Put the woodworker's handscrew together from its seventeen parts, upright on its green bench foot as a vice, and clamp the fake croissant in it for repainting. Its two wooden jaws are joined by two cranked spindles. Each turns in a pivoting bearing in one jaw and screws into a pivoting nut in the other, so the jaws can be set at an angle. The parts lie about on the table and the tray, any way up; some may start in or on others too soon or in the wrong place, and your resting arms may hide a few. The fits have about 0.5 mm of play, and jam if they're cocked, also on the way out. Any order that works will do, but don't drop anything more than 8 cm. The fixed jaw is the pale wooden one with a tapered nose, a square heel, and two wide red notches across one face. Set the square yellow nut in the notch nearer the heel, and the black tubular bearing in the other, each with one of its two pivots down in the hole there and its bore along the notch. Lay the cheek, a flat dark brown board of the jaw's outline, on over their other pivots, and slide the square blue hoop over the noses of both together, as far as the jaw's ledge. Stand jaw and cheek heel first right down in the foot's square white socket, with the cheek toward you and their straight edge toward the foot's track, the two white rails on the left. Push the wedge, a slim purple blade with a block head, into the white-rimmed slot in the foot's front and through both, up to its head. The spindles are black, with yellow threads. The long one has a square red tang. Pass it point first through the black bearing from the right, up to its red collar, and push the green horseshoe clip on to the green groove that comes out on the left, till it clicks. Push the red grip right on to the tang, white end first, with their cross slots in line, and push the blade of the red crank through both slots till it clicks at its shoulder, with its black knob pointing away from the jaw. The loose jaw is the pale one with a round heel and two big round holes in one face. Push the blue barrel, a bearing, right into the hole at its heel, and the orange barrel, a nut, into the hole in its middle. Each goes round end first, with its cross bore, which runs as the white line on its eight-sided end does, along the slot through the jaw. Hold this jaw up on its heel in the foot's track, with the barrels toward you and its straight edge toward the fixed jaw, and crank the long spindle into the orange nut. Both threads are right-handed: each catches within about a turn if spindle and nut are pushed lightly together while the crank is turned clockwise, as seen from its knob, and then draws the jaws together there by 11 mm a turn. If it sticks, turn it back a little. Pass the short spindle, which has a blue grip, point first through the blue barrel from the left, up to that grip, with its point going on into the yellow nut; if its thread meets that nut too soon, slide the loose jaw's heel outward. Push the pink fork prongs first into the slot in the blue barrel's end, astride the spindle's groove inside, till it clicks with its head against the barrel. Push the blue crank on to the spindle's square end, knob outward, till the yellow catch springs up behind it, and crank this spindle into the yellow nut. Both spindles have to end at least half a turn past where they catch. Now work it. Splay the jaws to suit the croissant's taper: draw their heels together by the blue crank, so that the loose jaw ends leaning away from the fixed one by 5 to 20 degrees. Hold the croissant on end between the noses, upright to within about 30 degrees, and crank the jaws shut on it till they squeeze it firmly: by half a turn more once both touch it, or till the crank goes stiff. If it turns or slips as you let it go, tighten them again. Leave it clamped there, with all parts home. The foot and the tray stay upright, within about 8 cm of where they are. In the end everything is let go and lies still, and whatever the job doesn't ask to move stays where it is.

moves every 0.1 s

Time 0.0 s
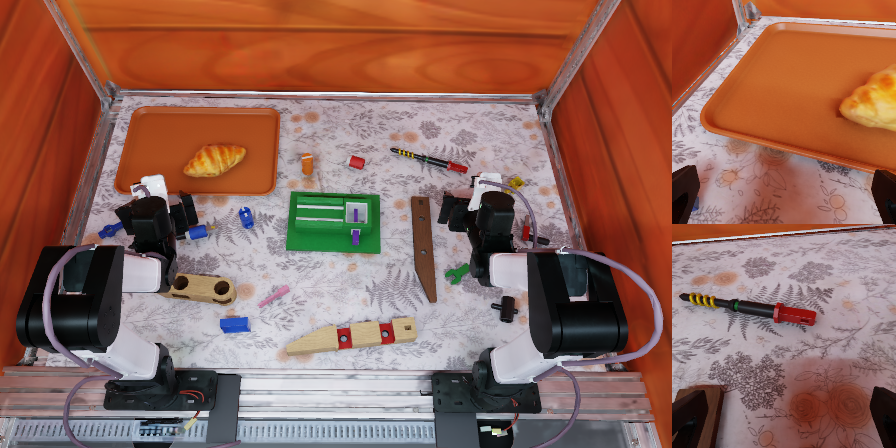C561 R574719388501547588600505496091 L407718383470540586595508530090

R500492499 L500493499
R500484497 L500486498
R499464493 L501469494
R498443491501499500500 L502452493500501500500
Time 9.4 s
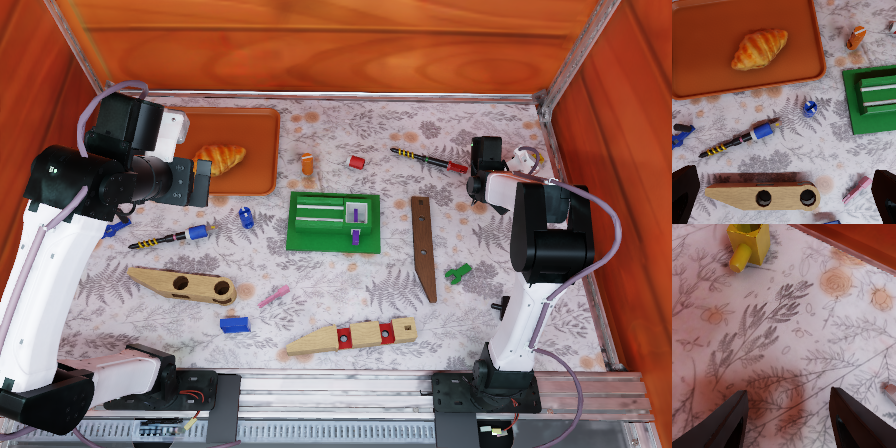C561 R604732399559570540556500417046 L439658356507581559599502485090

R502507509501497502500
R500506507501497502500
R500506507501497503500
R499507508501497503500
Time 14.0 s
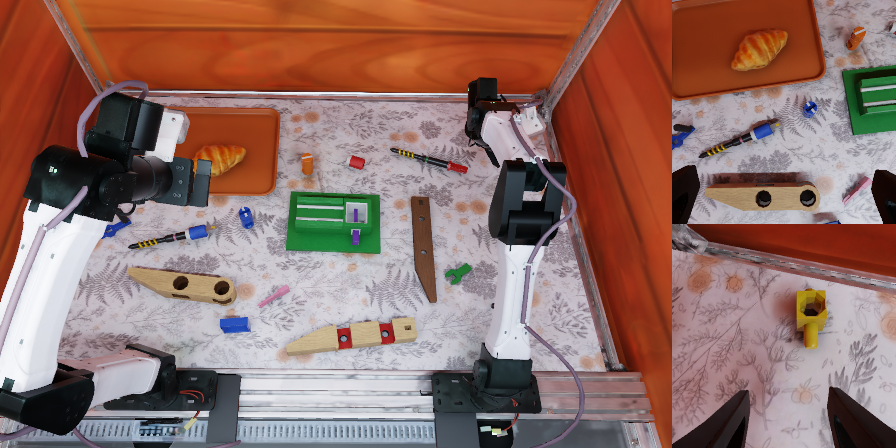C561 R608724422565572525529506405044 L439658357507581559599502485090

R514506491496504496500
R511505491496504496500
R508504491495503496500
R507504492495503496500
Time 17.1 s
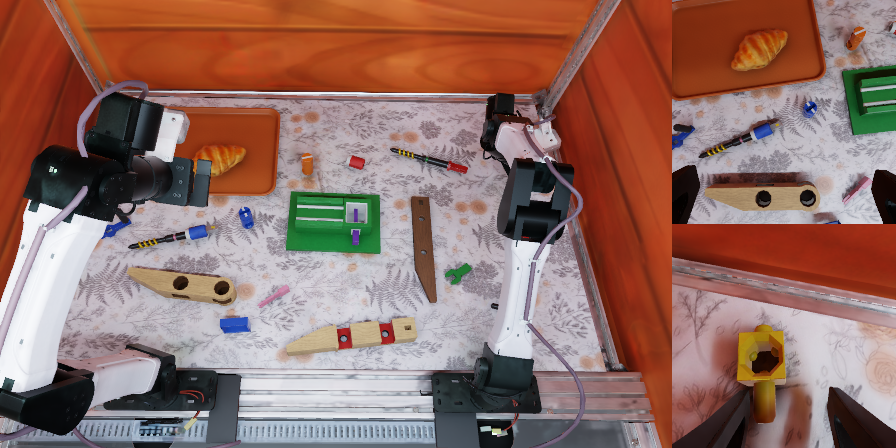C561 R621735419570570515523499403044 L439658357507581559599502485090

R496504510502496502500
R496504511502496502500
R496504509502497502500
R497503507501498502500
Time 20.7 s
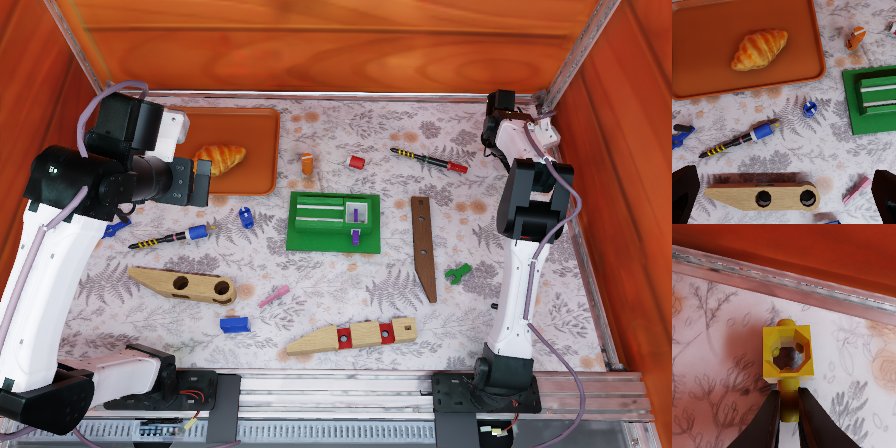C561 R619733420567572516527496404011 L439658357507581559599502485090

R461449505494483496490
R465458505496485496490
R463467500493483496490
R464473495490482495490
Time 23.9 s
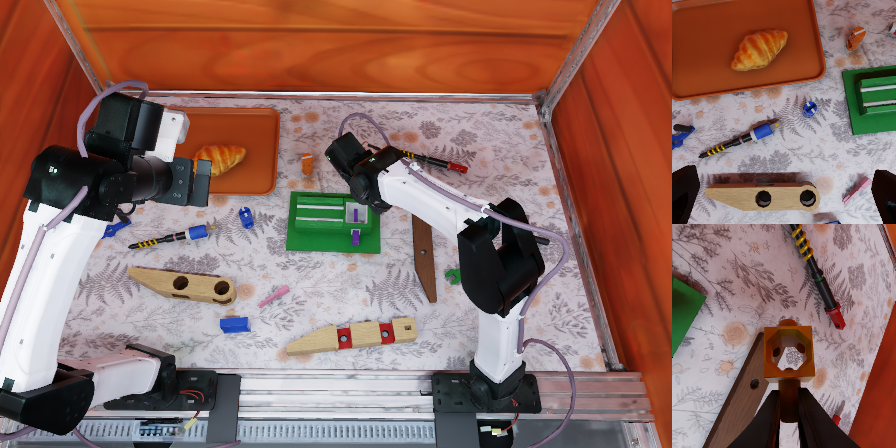C561 R536708386542574553564434540011 L439658357507581559599502485090

R494482482497486490490
R493483480497486490490
R494483485499489493490
R497484487499490494490
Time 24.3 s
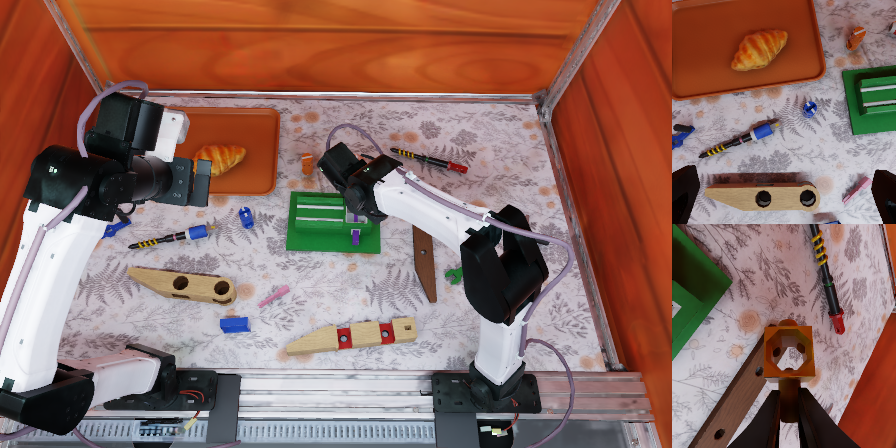C561 R532707381540573555553433552011 L439658357507581559599502485090

R500484489500492494490
R499485489500492494490
R496485489500492495490
R497485489500492495490
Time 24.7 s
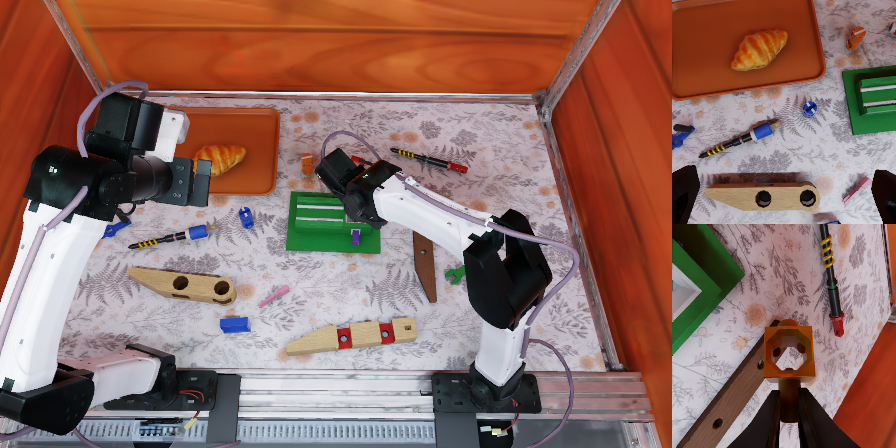C561 R531707379539573556546432557011 L439658357507581559599502485090

R498485490500493495490
R499485490500493495490
R500485492501495496490
R502486494501496496490
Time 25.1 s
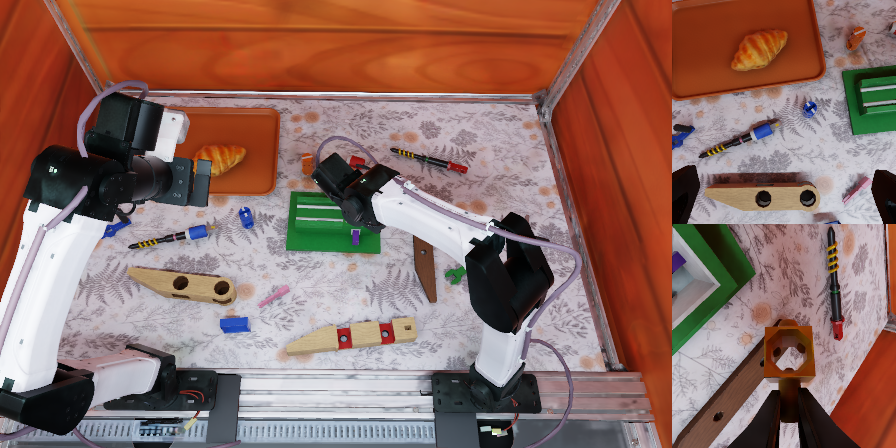C561 R530706377538573557542432560011 L439658357507581559599502485090

R503486496502498497490
R504487496502498497490
R504487496502499498490
R504487497502499498490
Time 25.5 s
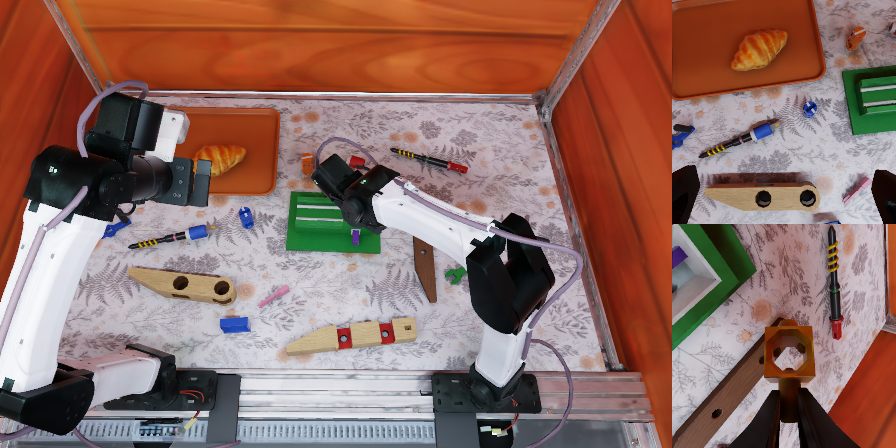C561 R530706376538573557540432561011 L439658357507581559599502485090

R502487498
R502491499
R500496500
hold
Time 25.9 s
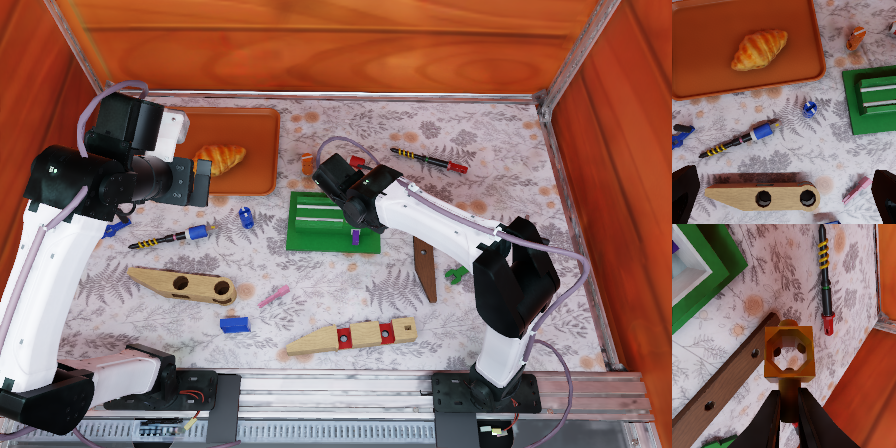C561 R531703375539572558539430560011 L439658357507581559599502485090

hold
R498499501
R498499501
R498499501
R499499501
R499499502
R499499501
R499499501
hold
R494499491498493497490
R489499481496486493490
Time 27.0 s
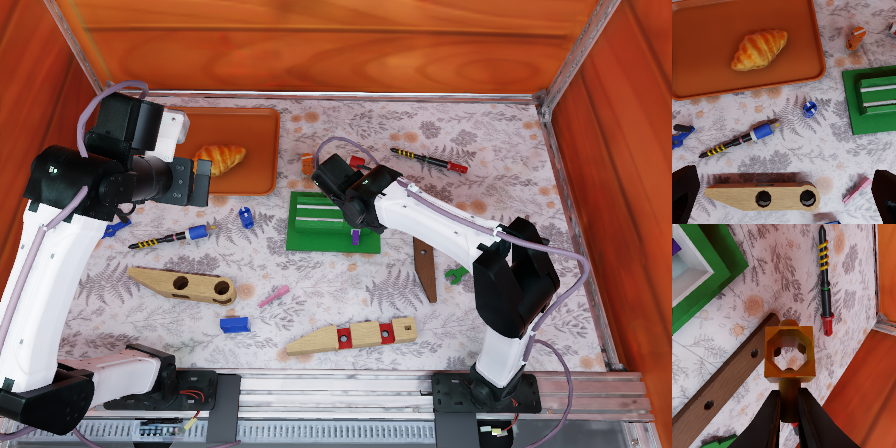C561 R529702375538572559536430562011 L439658357507581559599502485090

R486498472494480490490
R489500466493478487490
R494503466493478485490
R496506467492478484490
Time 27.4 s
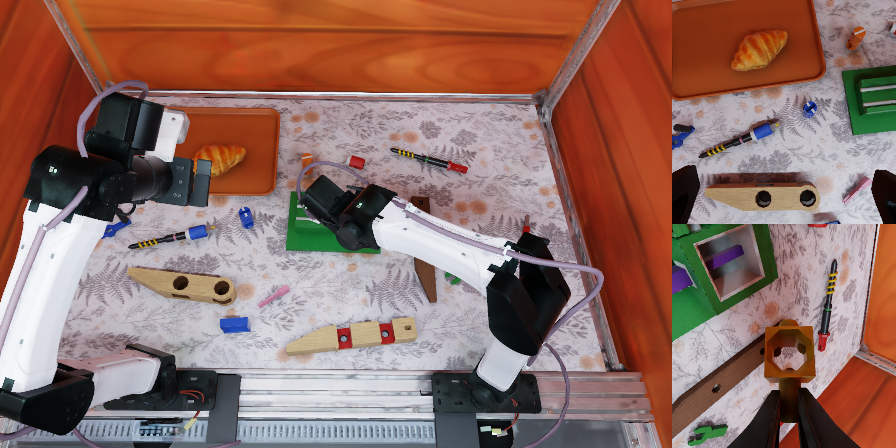C561 R523700366530571564515431571011 L439658357507581559599502485090

R498507467492478483490
R499506468492478483490
R501506468493477483490
R503507468494477483490
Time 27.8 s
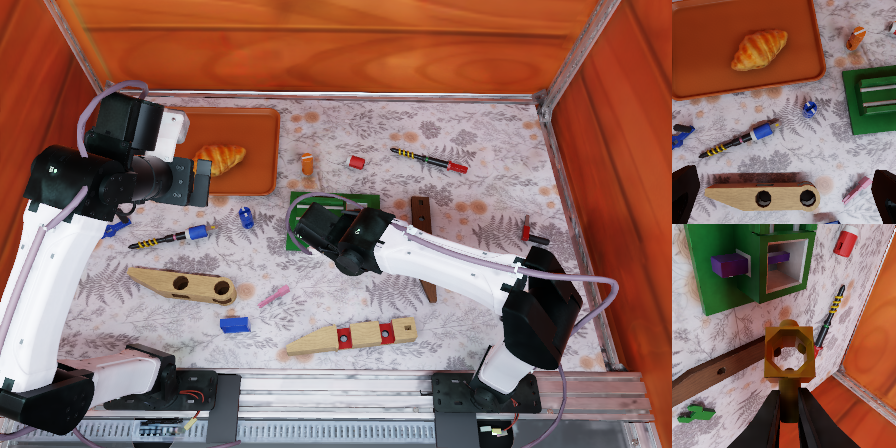C561 R520700357524571566492434575011 L439658357507581559599502485090

R505507468494477482490
R504508469494477482490
R505508471495477482490
R507510471495477481490
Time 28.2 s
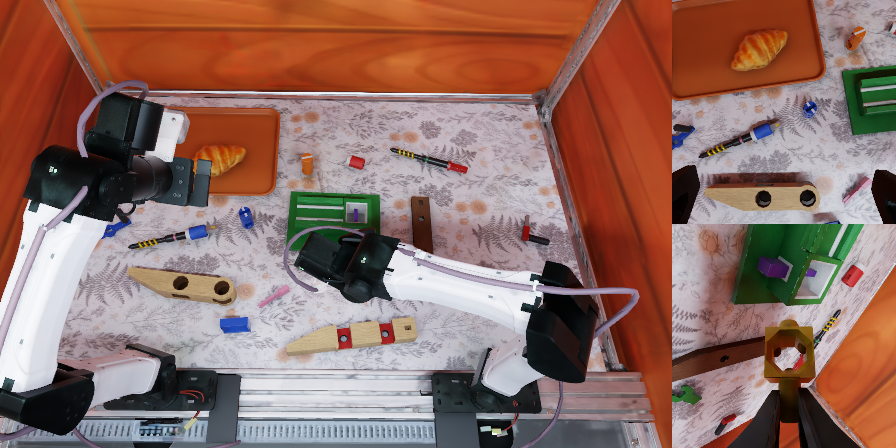C561 R519700347517571568463441571011 L439658357507581559599502485090

R509510471496477481490
R509510472496477481490
R510511473496477480490
R511511474497478480490
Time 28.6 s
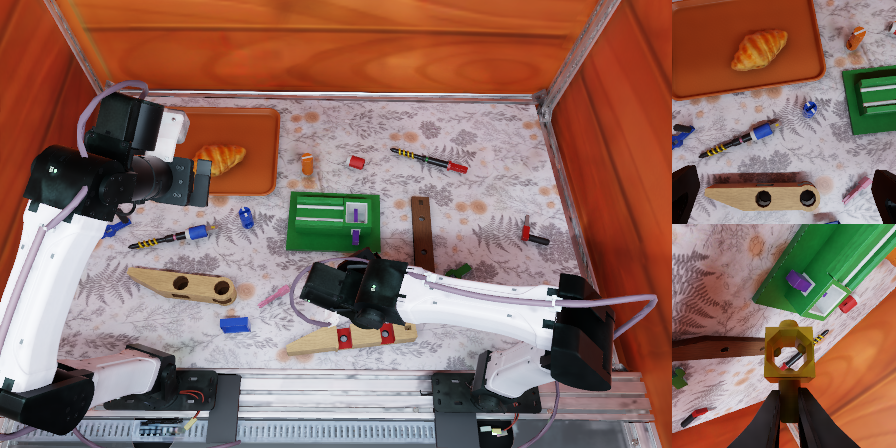C561 R518700339511571570442448562011 L439658357507581559599502485090

R513512474497478480490
R514512475498477480490
R515512476498477480490
R515512477499477480490
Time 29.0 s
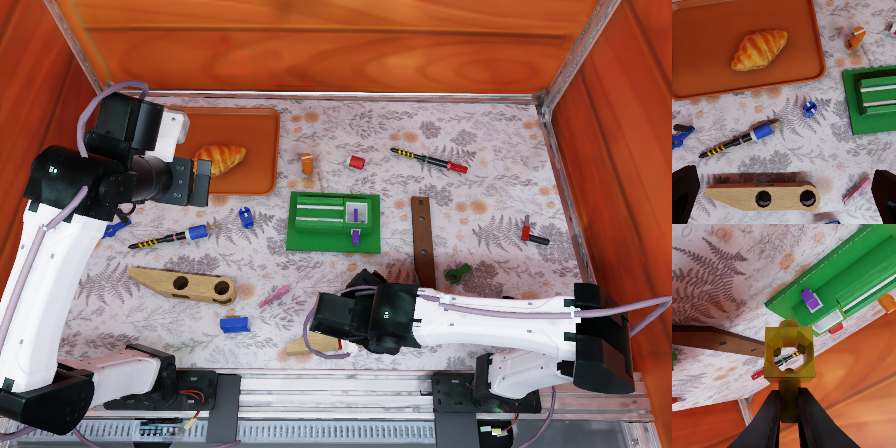C561 R519701330503571571420459544011 L439658357507581559599502485090

R516513478499477479490
R517515479500477479490
R518515480500477479490
R518515481501477479490
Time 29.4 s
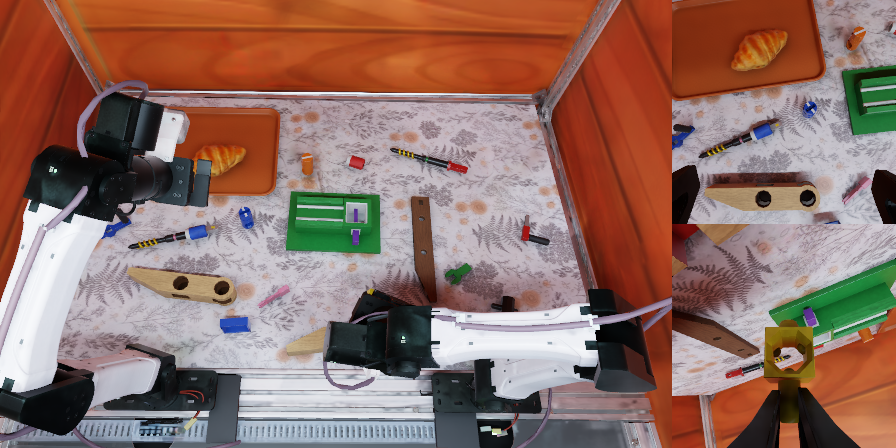C561 R521703323496571571407472523011 L439658357507581559599502485090

R518515482501477479490
R519516483502477478490
R519518486502479479490
R519520488503481480490
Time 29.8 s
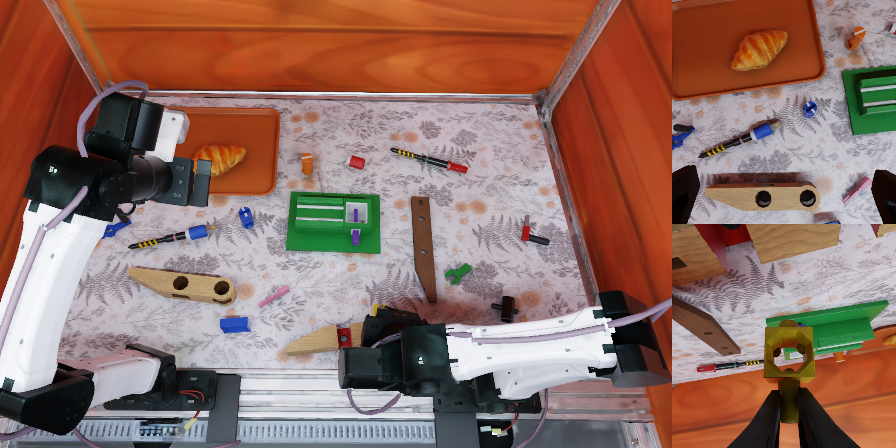C561 R523705318490570570401483503011 L439658357507581559599502485090

R517518493502487484490
R514519497502492488490
R511519500501495491490
R510520500501496493490
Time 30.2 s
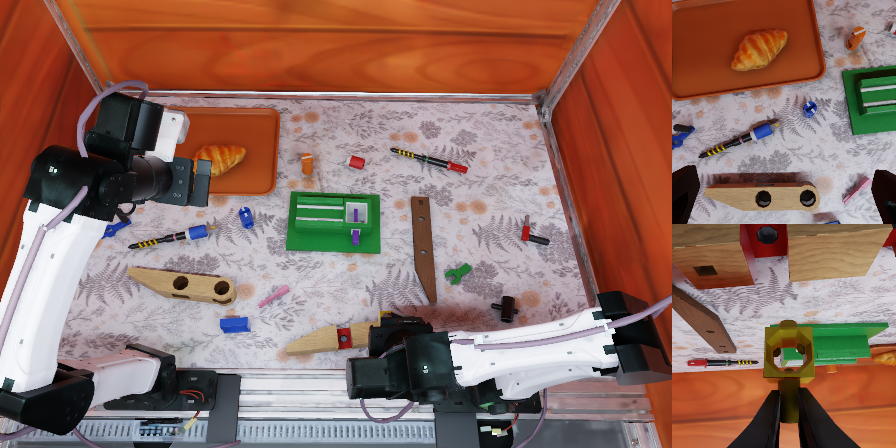C561 R526709316490570570401494492011 L439658357507581559599502485090

R506519499501497495490
R504517499500498496490
R503516499500498497490
R504518500500499497490
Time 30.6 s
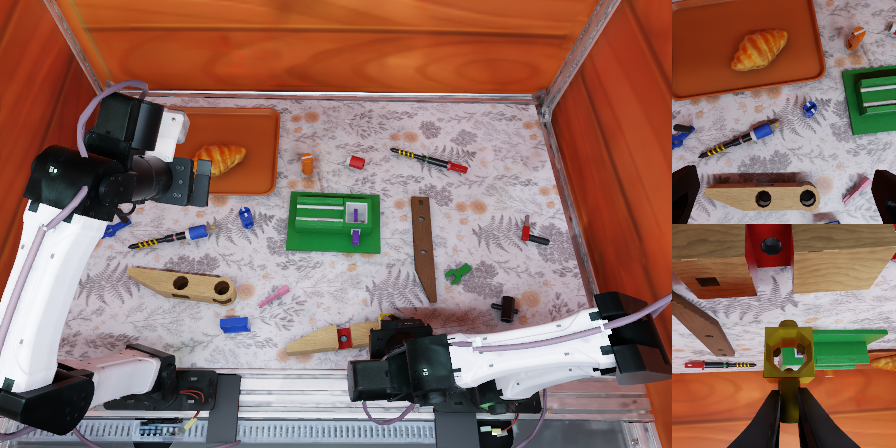C561 R526711315489570570401495490011 L439658357507581559599502485090

R505519500500499496490
R505517500500499496490
R504514500500499496490
R505513500500499495490
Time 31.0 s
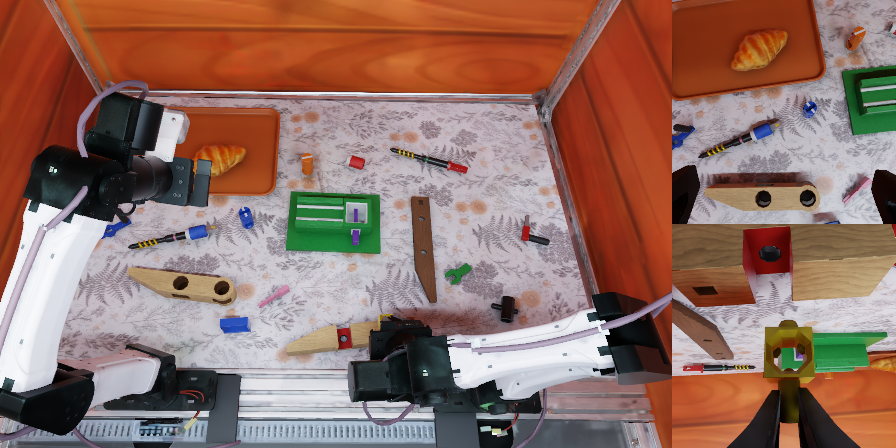C561 R526712315488570570401494490011 L439658357507581559599502485090

R505513500500499495490
R506513500500499495490
R506513500500499495490
R505511500500499496490
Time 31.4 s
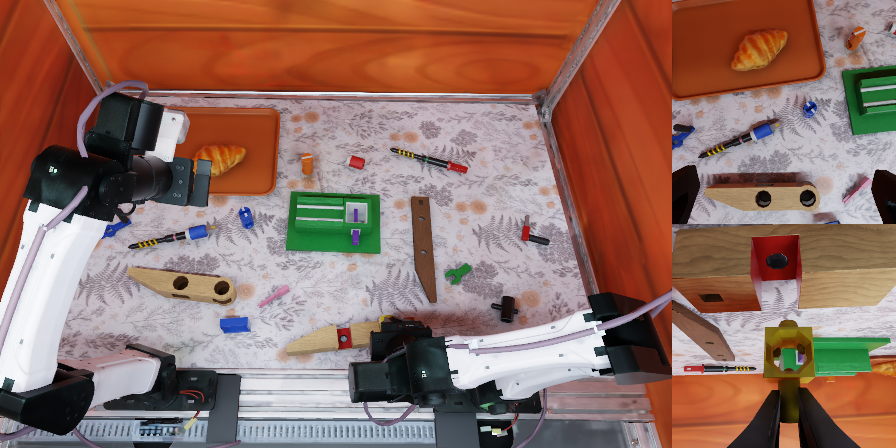C561 R527714315490570570401497489011 L439658357507581559599502485090

R503506500
R501503500
hold
hold
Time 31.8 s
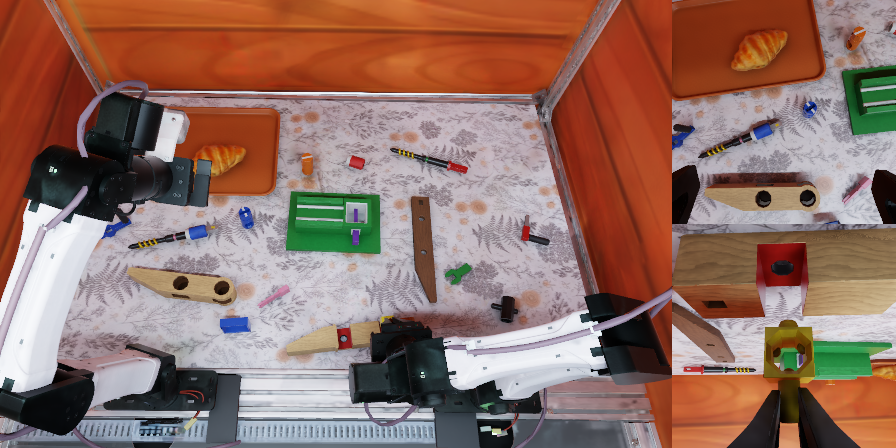C561 R527715315490570570401498488011 L439658357507581559599502485090

hold
R501503500
R501506500
R501508500499500499490
R501509500
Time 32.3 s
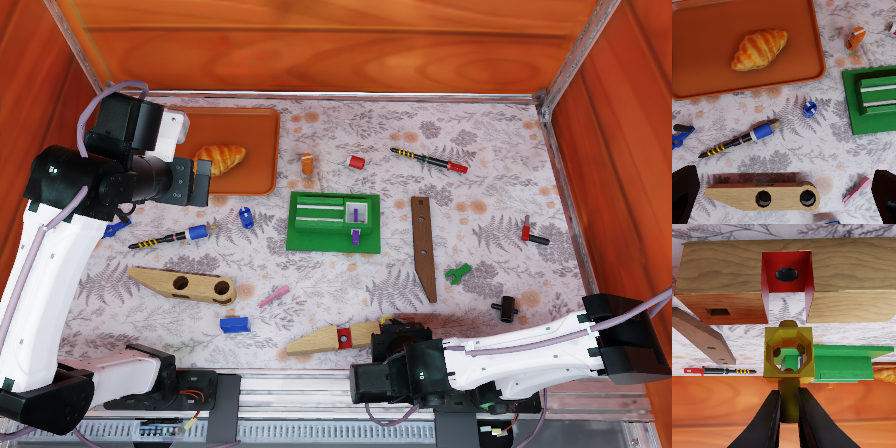C561 R528716316490570570401498488011 L439658357507581559599502485090

R500506500
R499504500
R499502500
hold
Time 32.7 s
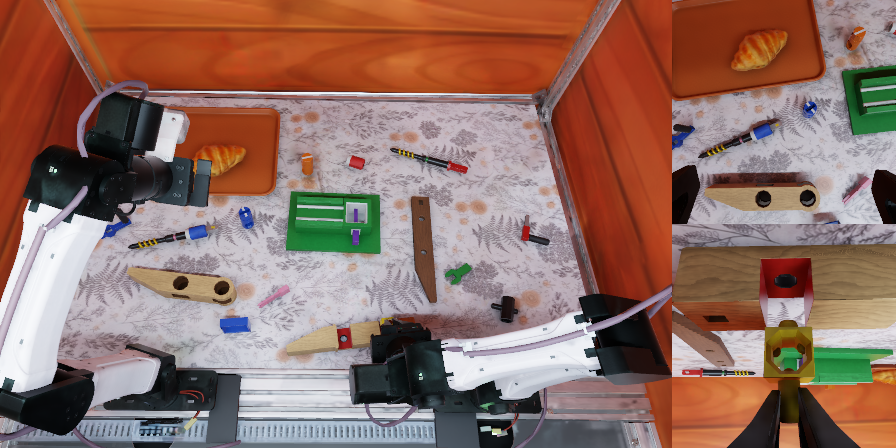C561 R528718316490570570401498488011 L439658357507581559599502485090

hold
hold
hold
R501504500
R501507500
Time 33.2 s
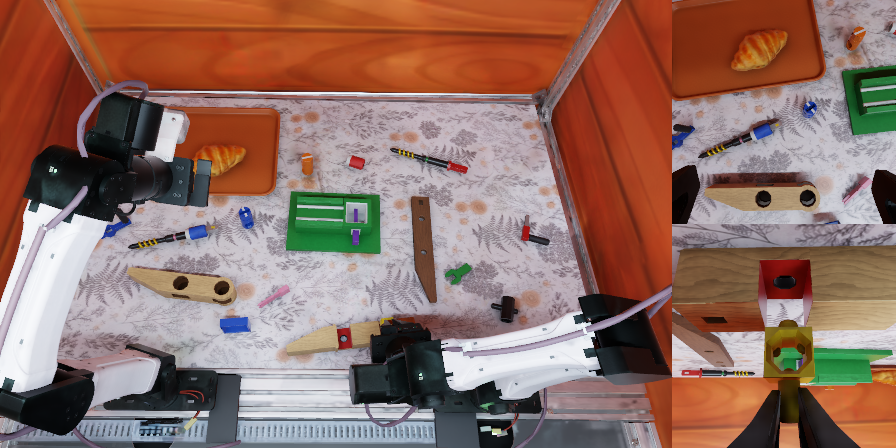C561 R528718315490570570401498487011 L439658357507581559599502485090

R501509500
R500506500
R499503500
hold
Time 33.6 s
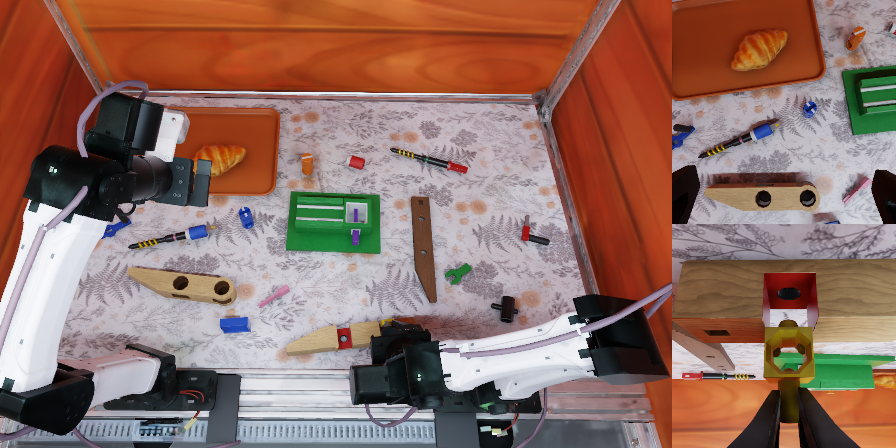C561 R528720316490571570401499487011 L439658357507581559599502485090

hold
hold
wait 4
R500502500
R500505500
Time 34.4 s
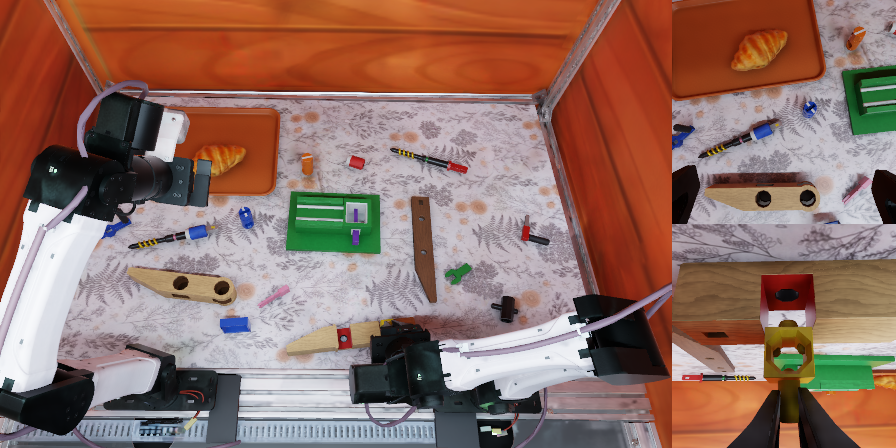C561 R528720316490571570401498488011 L439658357507581559599502485090

R500508500
R500509500
R499506500
R498502500
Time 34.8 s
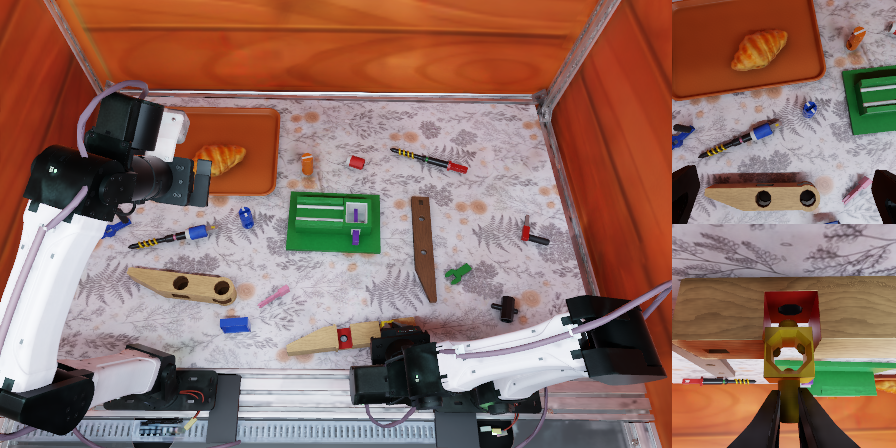C561 R528723316491571570401499488011 L439658357507581559599502485090

hold
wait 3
R499502500
R500505500501501500490
R500508500
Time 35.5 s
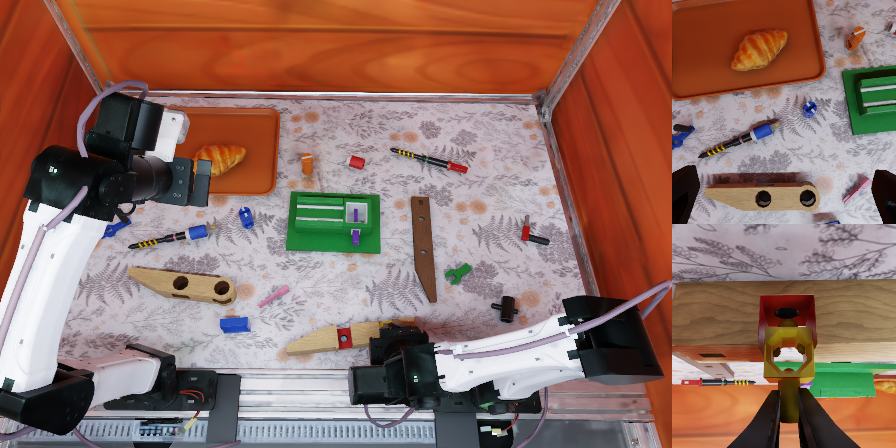C561 R528724316491571570401499488011 L439658357507581559599502485090

R501510500
R500508500
R499507500
R500508500
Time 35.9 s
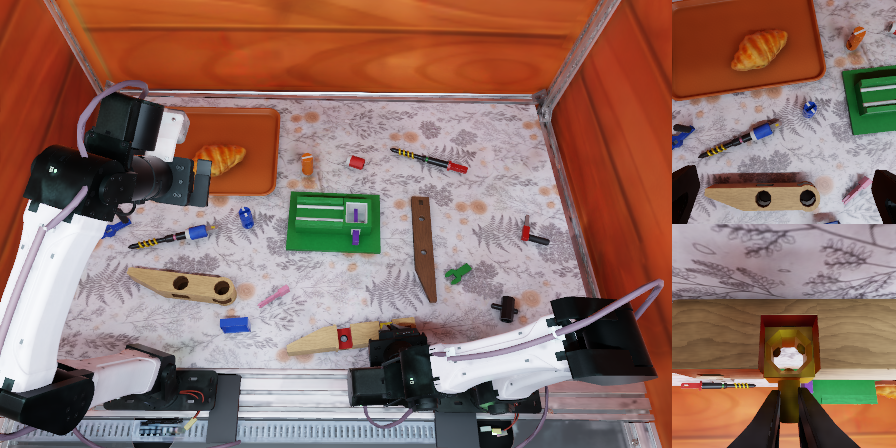C561 R528726316491571570401500488011 L439658357507581559599502485090

R500506500
R500503500
R501502500
R501502500
R502502500
R502502500
R502502500
R501502500
R502502500500501501514
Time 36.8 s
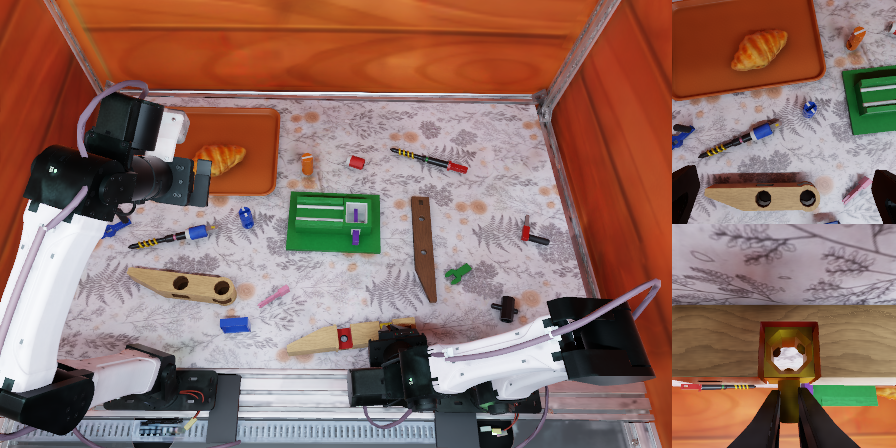C561 R528727316491571570401500488011 L439658357507581559599502485090

R502502500500501501509
R501502500500500501507
hold
hold
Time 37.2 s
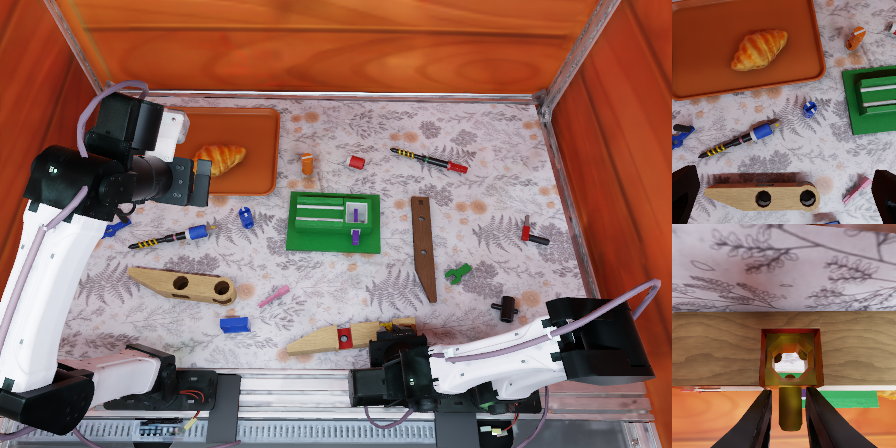C561 R528728316491571570401499488020 L439658357507581559599502485090

hold
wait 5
R500495496
R501491492
R502480485
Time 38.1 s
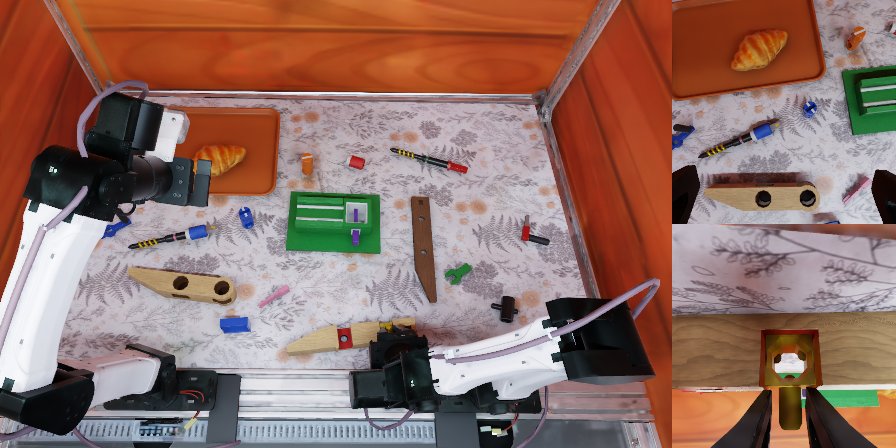C561 R528728314490571570401498488020 L439658357507581559599502485090

R503468480
R506463485499505500540
R513464493498510499540
R521477504497516498540
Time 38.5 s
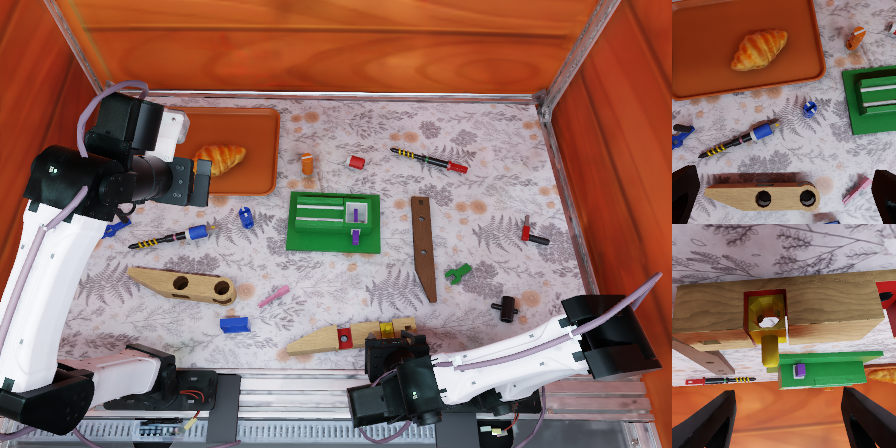C561 R526718310489571569401493492064 L439658357507581559599502485090

R524488509495520499524
R525497512494523500515
R523500513493525502500
R520500510493525504500
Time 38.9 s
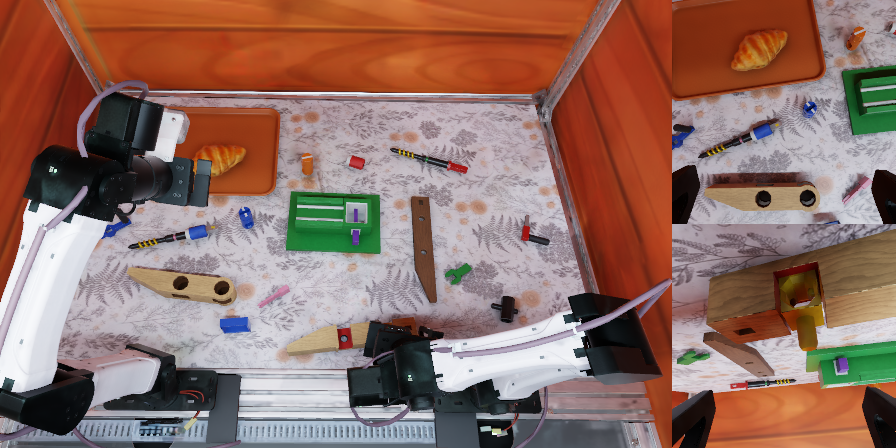C561 R532718314503574567402490515083 L439658357507581559599502485090

R518501509493525505500
R517502508493525504500
R517502507493525504500
R517502506493525504500
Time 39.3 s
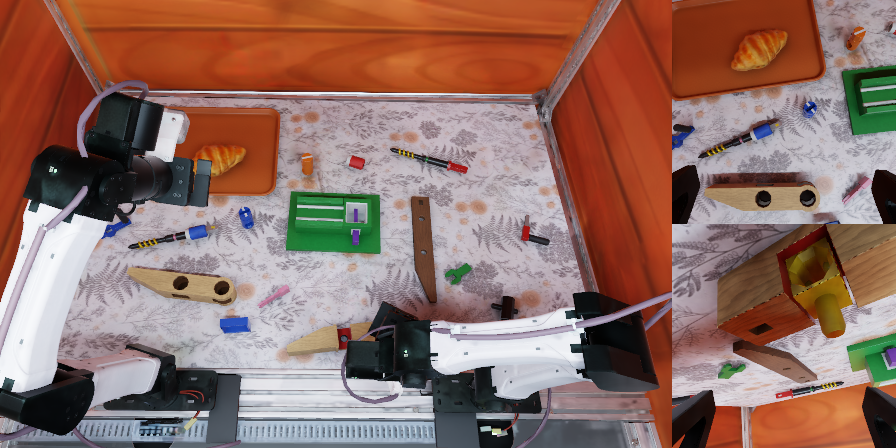C561 R537719318514578561410484541083 L439658357507581559599502485090

R518503505493525504500
R518503504493526504500
R517503504493526504500
R516502503493526504500
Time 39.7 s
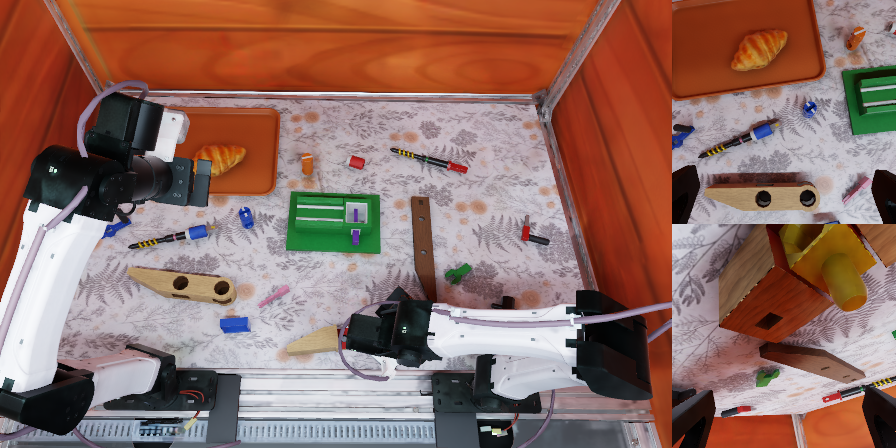C561 R542720321522582553424481561083 L439658357507581559599502485090

R516502502494525504500
R516502501494525504500
R516502500494525504500
R516502500494526504500
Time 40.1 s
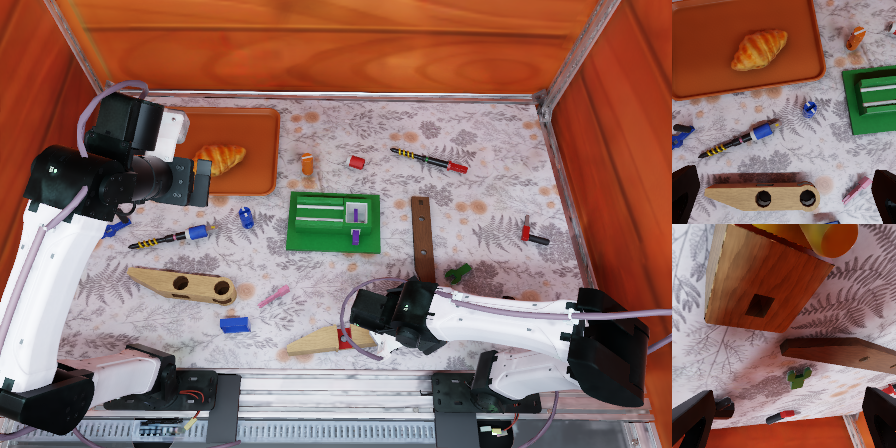C561 R547722323530586542447478582083 L439658357507581559599502485090

R515502499494526504500
R515502499494526504500
R514501498494526504500
R514501498494526504500
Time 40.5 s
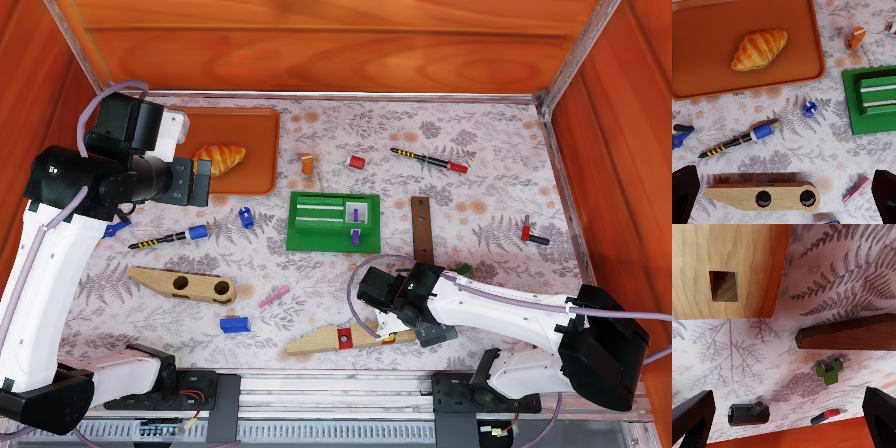C561 R551723325534588533469477592083 L439658357507581559599502485090

R514501497494526504500
R514501496494526504500
R513500496494526504500
R512500496495526504500
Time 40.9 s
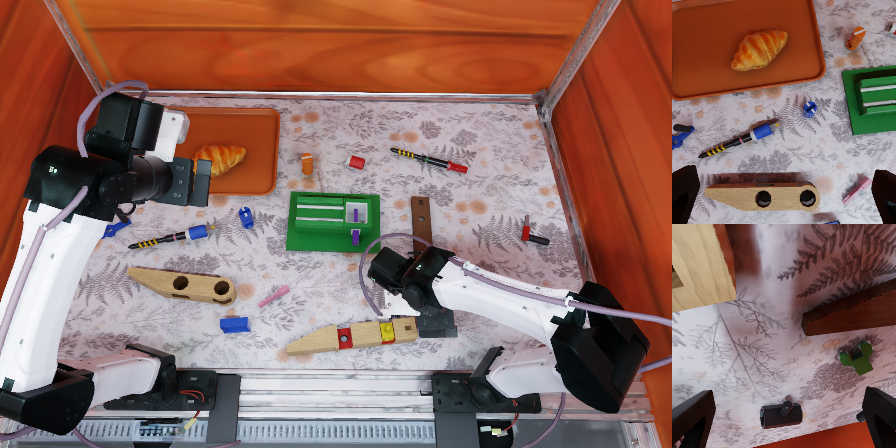C561 R556724326536591521500478598083 L439658357507581559599502485090

R512500495495527504500
R512500494495527504500
R511500494494527504500
R510499495494527505500
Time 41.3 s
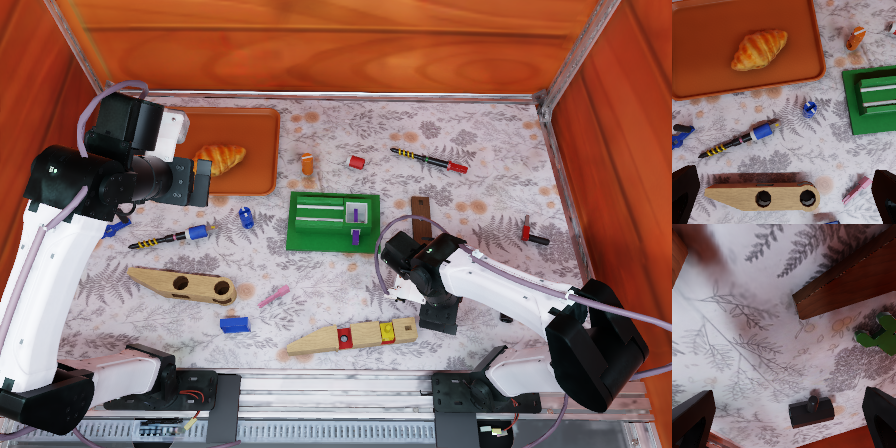C561 R559725327536593511524479595083 L439658357507580559599502485090

R510499495494526505500
R506498493495518503500
R505498493495517503500
R505498493495517503500
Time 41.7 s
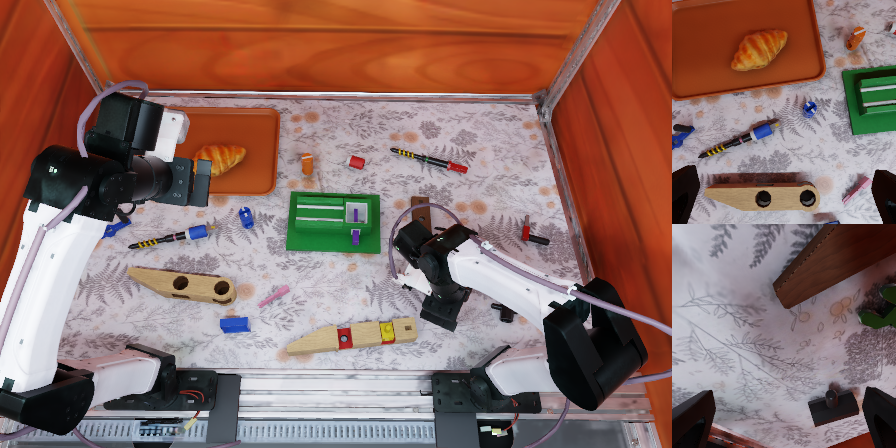C561 R562726327533594503545481587083 L439658357507580559599502485090

R505498494495517503500
R506498494494519503500
R505498494494520503500
R505498494494518503500
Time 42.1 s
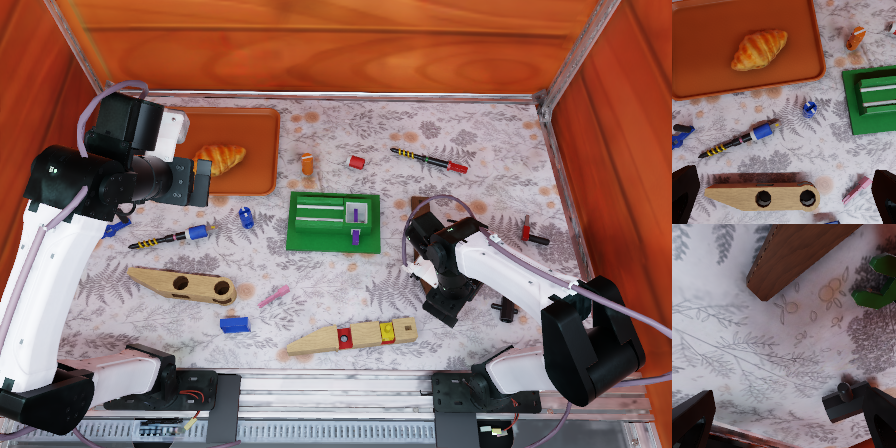C561 R565726327530595496563484576083 L439658357507580559599502485090

R502497493495511502500
R499496492495506501500
R498496493495503501500
R498496493495502501500
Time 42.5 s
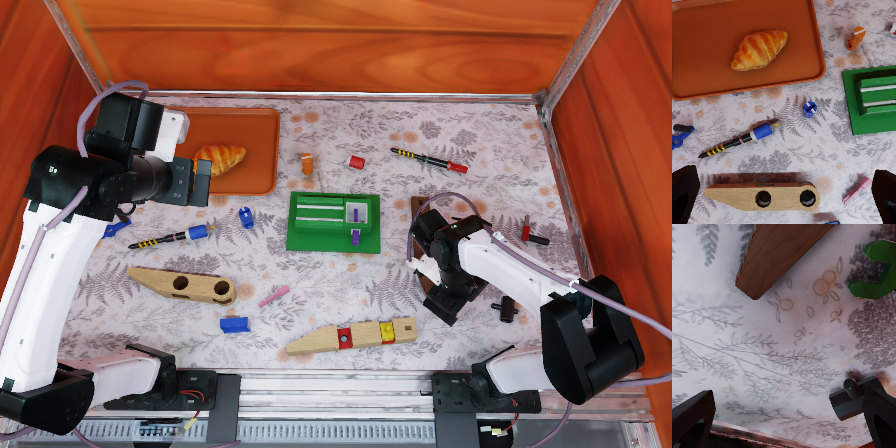C561 R565726327528596494568485571083 L439658357507580559599502485090

R498496493495501501500
R499497494496501500500
R500498495497501500500
R500499497
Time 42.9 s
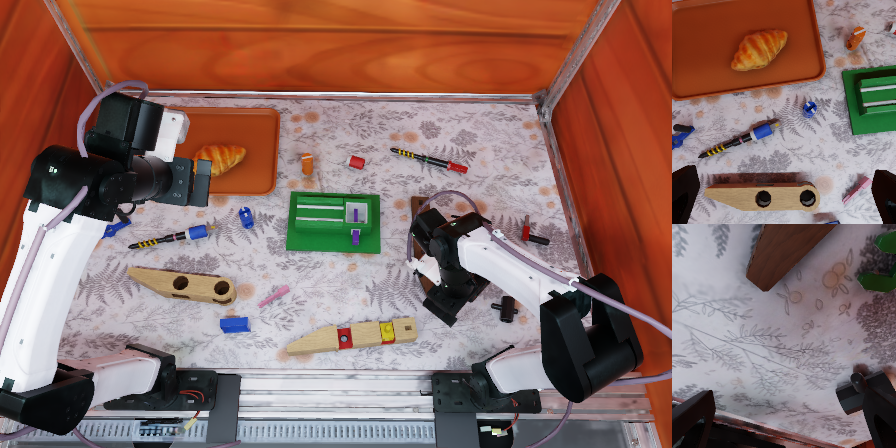C561 R565725325528596490569487571083 L439658357507580559599502485090

hold
hold
R504501501500508501500
R507501502500516502500
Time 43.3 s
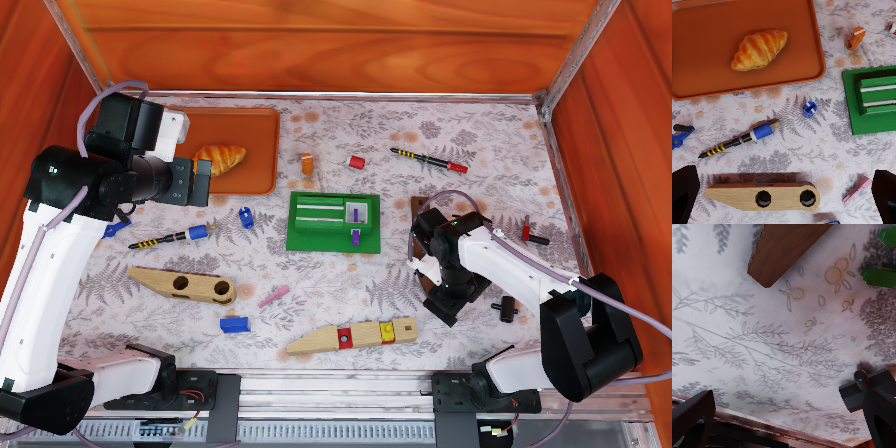C561 R565725325527596489570488570083 L439658357507580559599502485090

R510501502500522503500
R509501501500524503500
R508501500500525503500
R507501500499525503500
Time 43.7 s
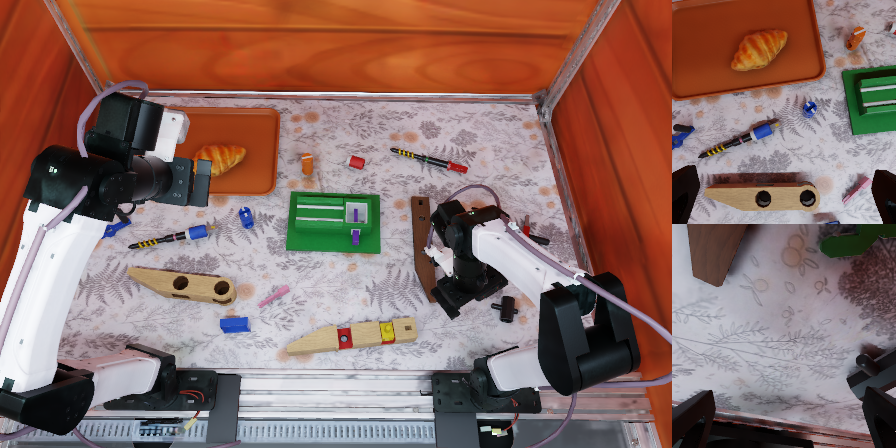C561 R569725326522596483586490551083 L439658357507581559599502485090

R507501500499526504500
R507501500500526504500
R507501500500526504500
R507501500499526503500
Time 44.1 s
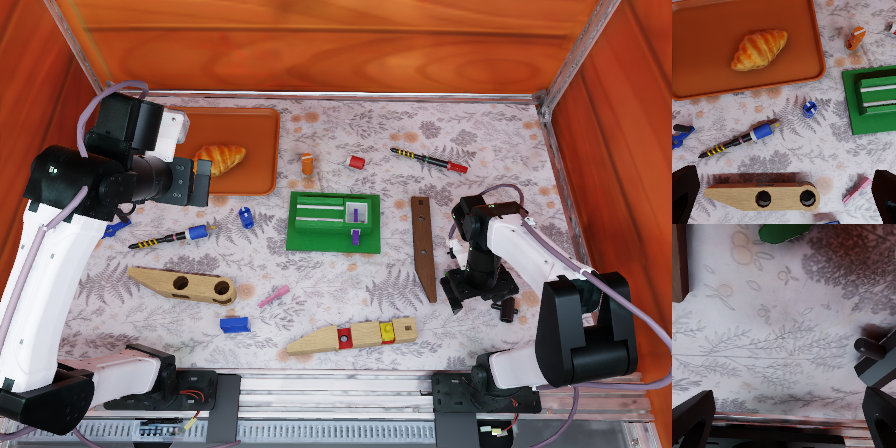C561 R572726326512597477597494522083 L439658357507581559599502485090

R507500500499526503500
R507500501499526503500
R507500500499526504500
R506500500499526504500
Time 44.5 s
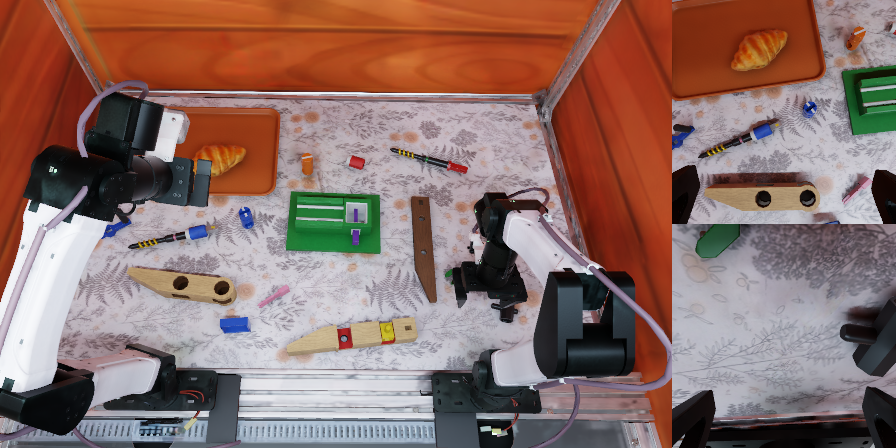C561 R575726326503597474600496497083 L439658357507581559599502485090

R506500500499526504500
R506499500499525503500
R507499501499526503500
R507499501499526504500
